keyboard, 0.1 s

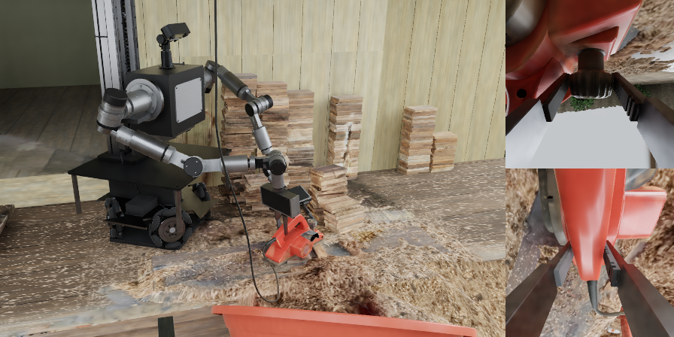R 113 826 1583, 11 99 12, 67 2 -75, 29. L 234 855 1699, 56 47 -68, 78 -2 63, 44. Camera 951, 0 34 94, 100 0 0

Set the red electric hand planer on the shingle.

R> f1 x29 L> f1 x44
